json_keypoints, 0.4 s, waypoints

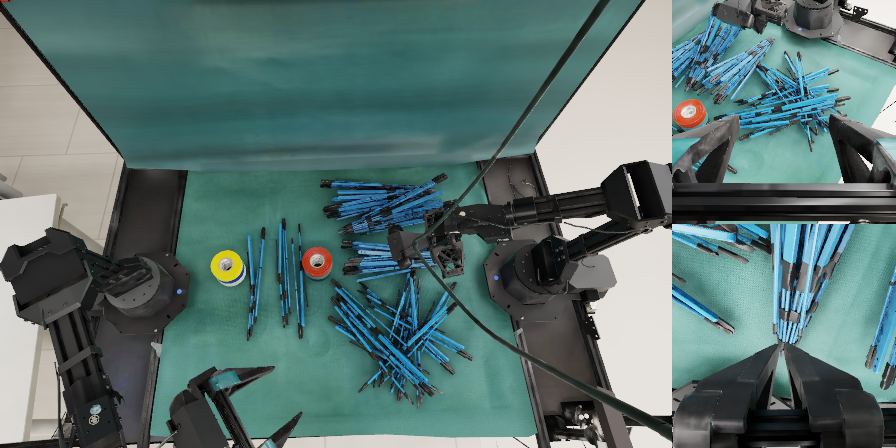R 45 -237 117, 9 -13 -99, 98 18 7, 0. L -258 96 365, 49 -76 -43, -84 -54 1, 70. Camera -287 19 980, 43 -2 -90, -4 -100 0
{"right": {"points": [34.0, -222.2, 235.8, 35.0, -239.0, 116.6, 54.7, -235.5, 117.9]}, "left": {"points": [-316.8, 186.9, 417.1, -296.1, 71.5, 365.5, -220.8, 120.4, 364.5]}}

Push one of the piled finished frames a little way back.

{"right": {"points": [15.9, -245.3, 187.2, 4.6, -247.7, 67.4, 24.4, -244.6, 67.1]}, "left": {"points": [-317.1, 186.1, 416.9, -296.5, 70.6, 365.2, -220.9, 119.8, 364.2]}}
